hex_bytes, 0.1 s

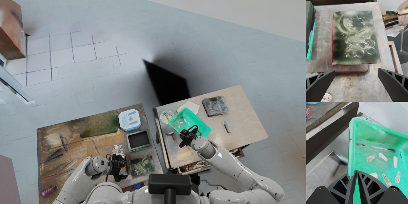R 205 1175 416, -34 74 58, 69 -23 69, 2. L -140 1184 206, 49 87 11, 23 0 -97, 79. Camera 1241, 2 88 48, 100 -2 0

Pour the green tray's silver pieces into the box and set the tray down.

8238167C97BE7BC7C3FFF800800800800800800214
